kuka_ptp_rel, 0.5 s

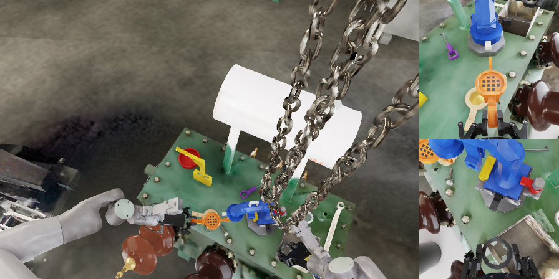R joints 90 59 -110 -107 78 38 10, 422 -143 124, 25 45 -85, 83 -55 -4, 45. L joints -35 78 68 -109 -52 6 -24, 384 178 86, 41 -71 -57, -87 -49 -2, 14. Camera 149 0 1107, 47 22 -86, 43 -90 0

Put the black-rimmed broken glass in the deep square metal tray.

R: PTP_REL {A1 -3.44, A2 -3.03, A3 -0.80, A4 8.98, A5 0.19, A6 -2.98, A7 -2.58}
R: GRIP(0.0)
L: PTP_REL {A1 2.84, A2 0.85, A3 0.70, A4 10.79, A5 -3.41, A6 -10.03, A7 -2.88}
L: GRIP(0.0)
